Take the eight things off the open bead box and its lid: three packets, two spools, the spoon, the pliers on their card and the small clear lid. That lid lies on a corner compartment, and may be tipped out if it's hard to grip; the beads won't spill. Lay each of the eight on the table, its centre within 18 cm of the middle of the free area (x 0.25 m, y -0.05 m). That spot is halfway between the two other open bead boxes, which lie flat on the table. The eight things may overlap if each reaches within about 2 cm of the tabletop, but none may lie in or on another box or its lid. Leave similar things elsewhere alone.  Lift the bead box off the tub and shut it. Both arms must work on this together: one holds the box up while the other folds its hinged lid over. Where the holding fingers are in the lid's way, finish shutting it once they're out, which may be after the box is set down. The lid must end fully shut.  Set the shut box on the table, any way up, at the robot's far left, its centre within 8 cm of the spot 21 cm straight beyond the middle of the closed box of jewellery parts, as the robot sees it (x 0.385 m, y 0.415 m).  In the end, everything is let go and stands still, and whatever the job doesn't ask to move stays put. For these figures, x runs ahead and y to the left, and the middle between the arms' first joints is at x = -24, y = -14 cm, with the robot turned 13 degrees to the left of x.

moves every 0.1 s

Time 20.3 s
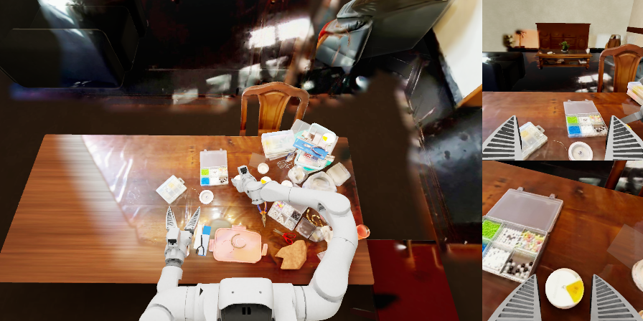C565 R504840384479582553593500537072e593740304 L443785328501535594600500499118e440735164

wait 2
R518484504
R534469510501501499500
R543461516
R544461515501501499500
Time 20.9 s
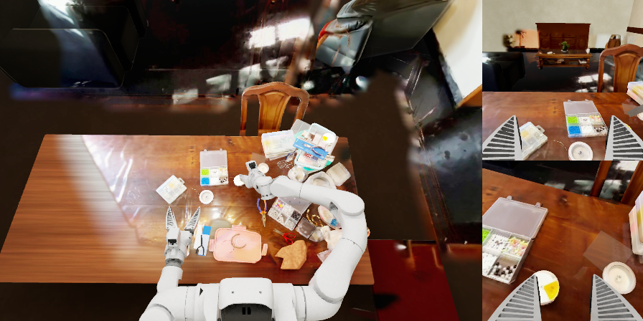C565 R516828387481582553593498536072e602733303 L443785328501535594600500499118e440735164

R544460516501502498500
R543460515
R543460515501501499505
R544460515501501499505
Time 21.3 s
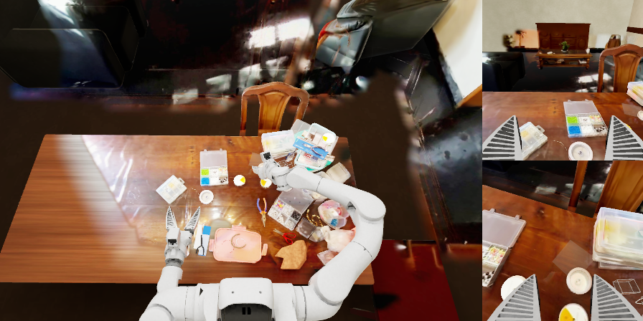C565 R534813393483583554594496535074e611724299 L443785328501535594600500499118e440735164

R544460515501502498505
R543460515e516486488
R544463515502501499500e515490487
R550472513501502498500
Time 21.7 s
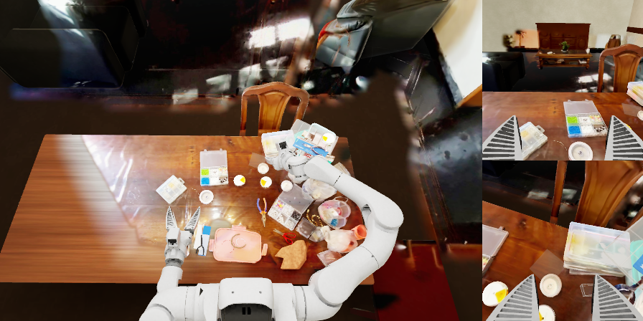C565 R550798398486582555594494533077e618718294 L443785328501535594600500499118e440735164

R546480513
R540483514
R537488512501501499500
R524492508
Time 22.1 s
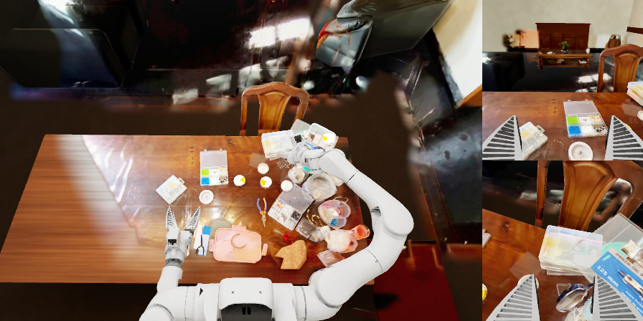C565 R565792403487582556595493532077e621714291 L443785328501535594600500499118e440735164

R524496508500501499500
R531497510
R538497512501502499500
R525498507e502505496
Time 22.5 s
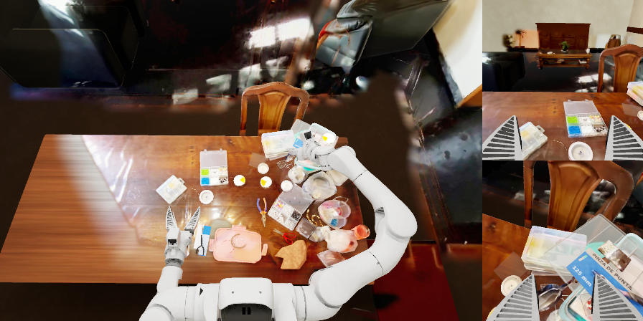C565 R576790407489581558595491530077e622714289 L443785328501535594600500499118e440735164

R524500507e501506498
R531508505499500499500
R538506507499501498500
R525503505
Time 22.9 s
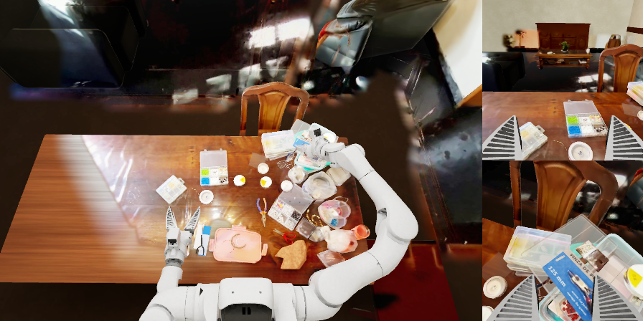C565 R587790410490581558595490530077e623715288 L443785328501535594600500499118e440735164

R525502506
R531503508500501499500
R537503509
R524502505
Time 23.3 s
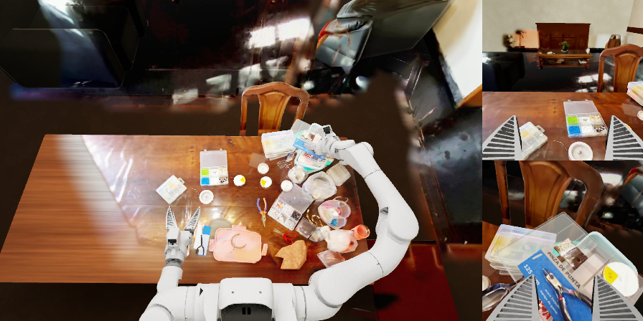C565 R599791413492581558595489529077e623714288 L443785328501535594600500499118e440735164

R525501507
R531502509500501499500
R534501510
R522501507e497505503
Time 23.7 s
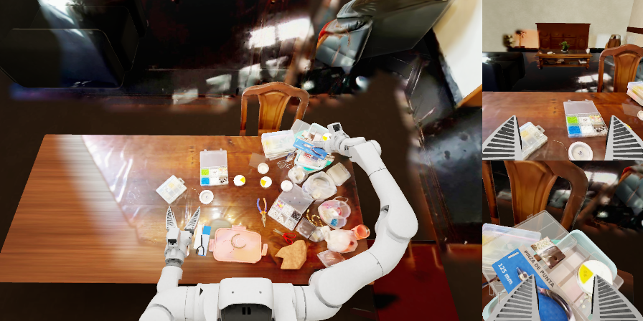C565 R610790417493581558595488528077e622714289 L443785328501535594600500499118e440735164

R519501506501501499500e497506503
R518508502
R517506503
R514503504
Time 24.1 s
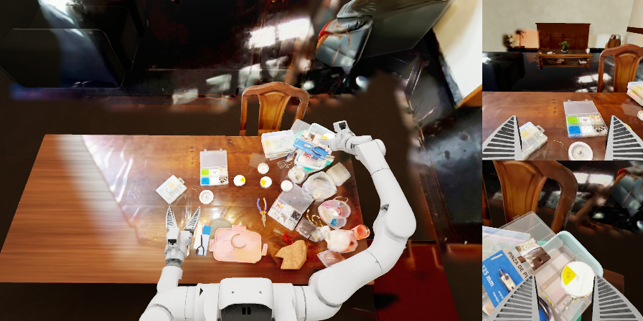C565 R617790419494581559595488527077e621715290 L443785328501535594600500499118e440735164

R511504502
R509502502
R508502502
R507502502
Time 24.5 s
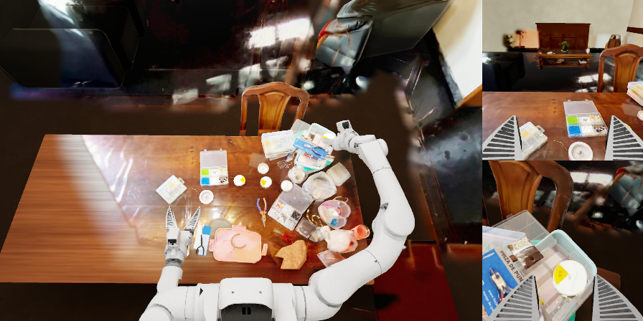C565 R620791420494581559596488527077e621715291 L443785328501535594600500499118e440735164

R506502501
R506502501
R506501501
R505501501
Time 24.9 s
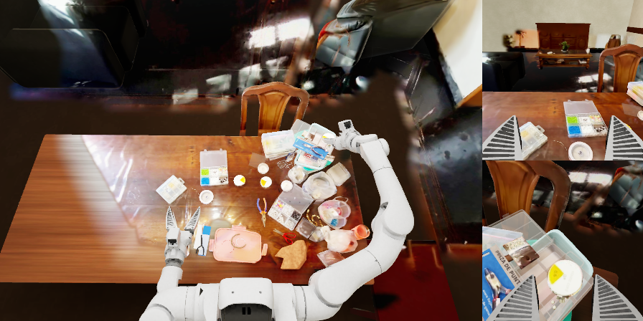C565 R622790421494581559596488527077e620715291 L443785328501535594600500499118e440735164

R503502501
R501502500
R500502499
R501502499
R501502499
